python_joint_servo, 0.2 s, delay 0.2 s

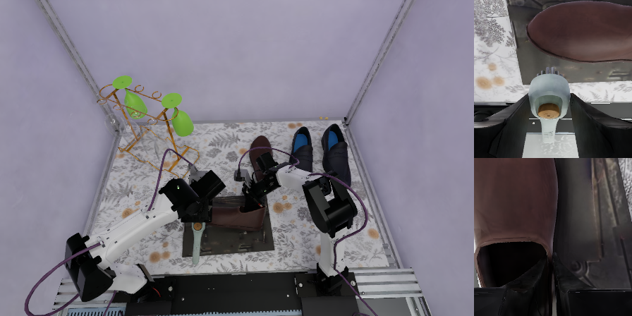R joints 25 114 69 -33 -51 -36, 272 -46 45, -21 76 -62, 87 -15 -48, 5. L joints -50 82 77 -71 -16 -46, 191 115 173, 37 3 -93, -2 -100 -4, 43. Camera -123 -7 973, 56 -1 -83, -2 -100 0
right.servo_j([0.441, 1.989, 1.203, -0.569, -0.891, -0.636])
right.gripper.move(0.005)
left.servo_j([-0.876, 1.438, 1.336, -1.232, -0.287, -0.808])
left.gripper.move(0.043)

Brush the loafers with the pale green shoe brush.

right.servo_j([0.456, 2.003, 1.187, -0.600, -0.921, -0.633])
right.gripper.move(0.000)
left.servo_j([-0.876, 1.440, 1.337, -1.236, -0.289, -0.808])
left.gripper.move(0.000)
